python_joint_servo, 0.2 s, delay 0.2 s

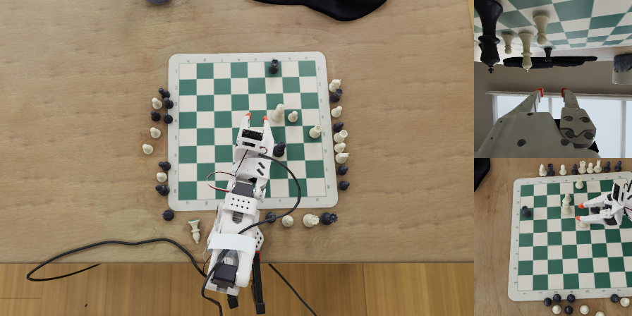R joints 17 -67 89 0 -268, 201 -54 97, 89 -27 -37, 29 96 2, 24. Camera 1 0 715, 20 -2 -98, -7 -100 1
arm.servo_j([0.291, -1.175, 1.553, 0.002, -4.679])
arm.gripper.move(0.024)

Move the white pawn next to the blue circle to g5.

arm.servo_j([0.322, -1.203, 1.330, 0.488, -4.699])
